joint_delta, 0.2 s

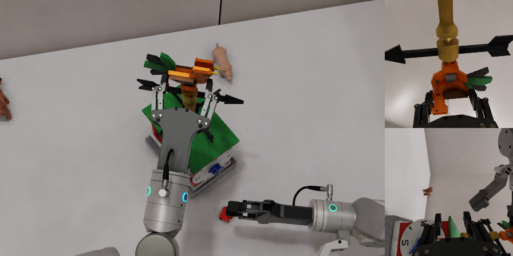R joints 48 50 -97 -74 -52 -25 -54, 395 -69 159, 25 97 1, -5 0 100, 37. L joints -66 32 99 -102 126 24 -62, 550 -9 369, 93 -31 21, 32 95 -1, 61. Camera 183 39 1065, 39 -6 -92, -15 -99 0

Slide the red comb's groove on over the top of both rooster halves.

R470519501463647460589501 L500500500500500500500485
